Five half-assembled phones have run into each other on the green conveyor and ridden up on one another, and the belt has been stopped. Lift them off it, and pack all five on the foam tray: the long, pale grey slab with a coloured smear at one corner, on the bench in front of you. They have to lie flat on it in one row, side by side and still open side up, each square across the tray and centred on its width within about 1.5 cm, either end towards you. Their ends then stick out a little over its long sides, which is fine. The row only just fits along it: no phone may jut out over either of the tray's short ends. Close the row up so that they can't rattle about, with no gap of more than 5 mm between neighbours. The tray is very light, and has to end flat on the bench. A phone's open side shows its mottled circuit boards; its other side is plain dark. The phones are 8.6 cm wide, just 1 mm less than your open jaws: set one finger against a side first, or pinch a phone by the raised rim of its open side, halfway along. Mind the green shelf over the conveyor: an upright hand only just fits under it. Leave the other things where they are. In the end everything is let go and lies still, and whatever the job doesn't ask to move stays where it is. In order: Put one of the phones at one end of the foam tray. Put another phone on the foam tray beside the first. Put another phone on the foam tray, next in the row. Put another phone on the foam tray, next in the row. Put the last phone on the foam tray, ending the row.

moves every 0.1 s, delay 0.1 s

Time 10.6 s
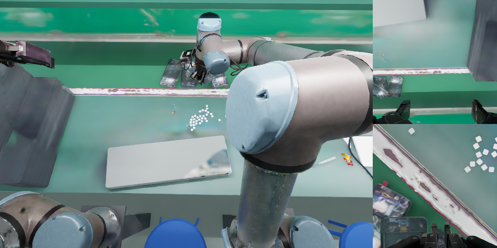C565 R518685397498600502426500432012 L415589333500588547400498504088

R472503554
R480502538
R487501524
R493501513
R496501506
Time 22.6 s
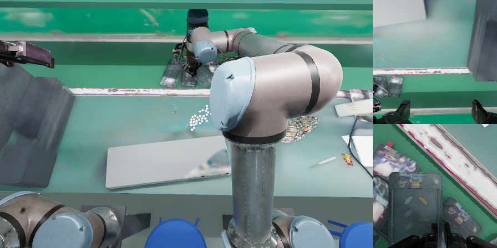C565 R512691409499600501426500433013 L415589333500588547400498504088

R500503499
R500503499
R500503500
R500504500
R500504500
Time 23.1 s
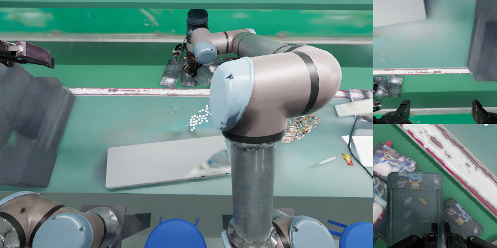C565 R512692409499600501426500433013 L415589333500588547400498504088

R500503500
R500503500
R500500500
hold
R500499499
R500498499
R500497498
R500496498
R500496498
R500496498
R500496499500500500488
R500496499500500500488
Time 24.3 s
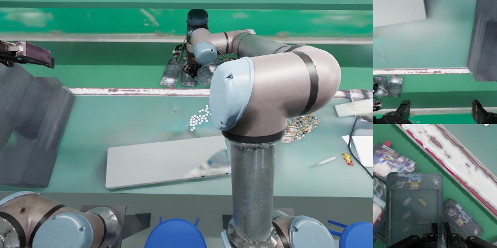C565 R512692409499600501426500433012 L415589333500588547400498504088

R500497500500500500488
R500498500
R500499500500500500494
hold
hold
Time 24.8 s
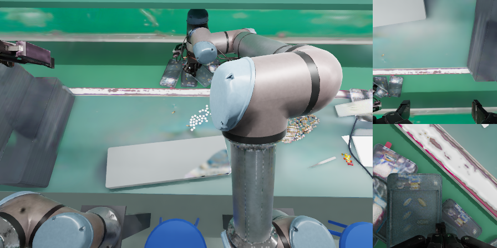C565 R512692408499600501426499433000 L415589333500588547400498504088

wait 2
R500500501501500500514
R501500502501500500513
R501500502501500500513
R501501501501500500513
R501501501501500500506
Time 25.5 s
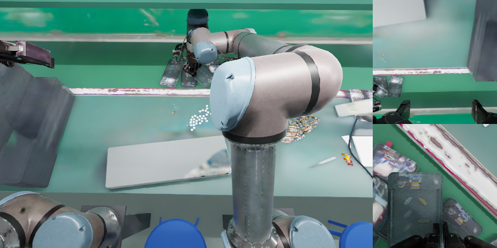C565 R512692409498600502426500433014 L415589333500588547400498504088

R501502500
R501502500
R501503500
R501502500
hold
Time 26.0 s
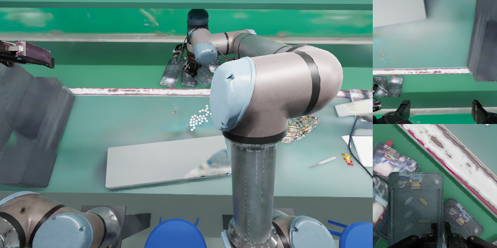C565 R512692409498600503426501433014 L415589333500588547400498504088

hold
hold
R500502499
R500503499
R500503499
R500503499
R500502499
R500502500
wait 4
R499500500499500500486
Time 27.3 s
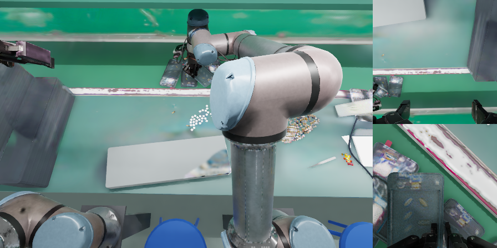C565 R512693409499600502426500433014 L415589333500588547400498504088

R499500500499500500486
R499500500500500500486
hold
R499500500500500500493
R500500500500500500495
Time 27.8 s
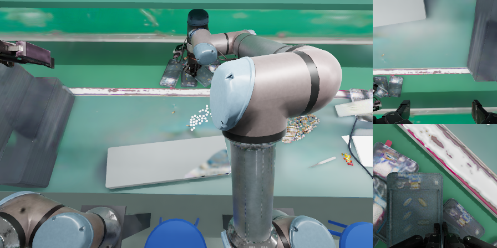C565 R512693409499600502426500433006 L415589333500588547400498504088

R500500500500500500495
R500500500500500500495
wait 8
R500490501
R500479503
R500470488500503500495
R501461473500506500495
R502465448500511500495
R502474425500514500495
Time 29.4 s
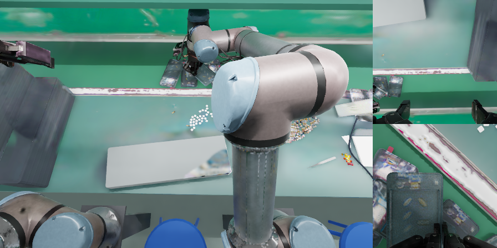C565 R513686405499600501424500435006 L415589333500588547400498504088

R502479410500517500495
R503481401500519499495
R504479397500520499495
R504477396499520499495
R504475395499520500495
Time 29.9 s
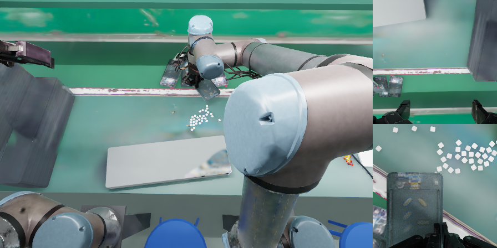C565 R514680377500600501413500451006 L415589333500588547400498504088

R504475395500520500495
R504478394500520500495
R504482394500519500495
R504487393500518500495
R504492393500518500495
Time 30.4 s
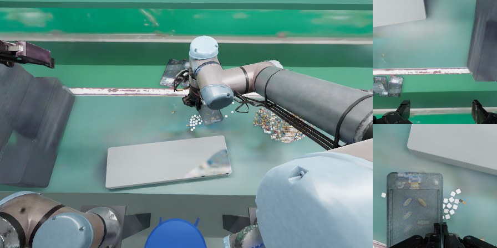C565 R515674345500600500405500470006 L415589333500588547400498504088

R504497395500516500495
R504501397500516500495
R504506408500512500495
R503510417500509500495
R502513433500506500495
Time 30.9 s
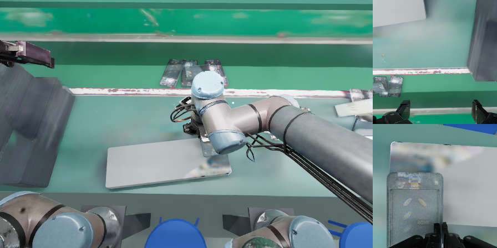C565 R517674315500600500401500485006 L415589333500588547400498504088

R502514445500503500495
R501511463
R501507477
R500504487
R500501494
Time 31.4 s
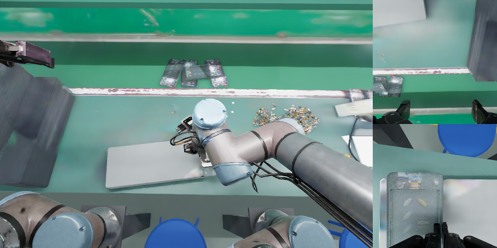C565 R517678302501600499401501488006 L415589333500588547400498504088

R499500497
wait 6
R501500501
R502501501
R502502502
R503502502
R503503502501501500495
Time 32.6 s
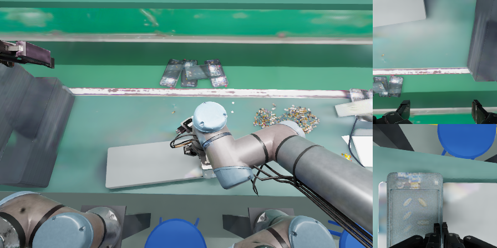C565 R517678302500600500401500488006 L415589333500588547400498504088

R504503502
R504503502
R503503501
R503503501
R503504501
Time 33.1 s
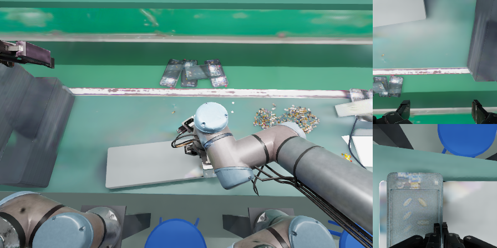C565 R518678302500600501401500489006 L415589333500588547400498504088

R503504501
R503504501
R503505501
R503504501
R502504501
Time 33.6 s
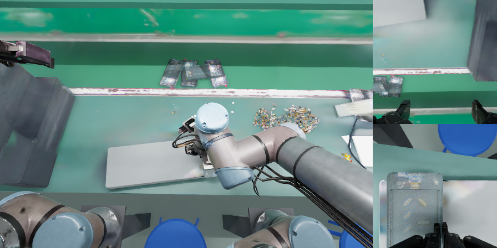C565 R518679302500600501401500489006 L415589333500588547400498504088

R502504500
R501505500
R501505500
R501505500
R501505500
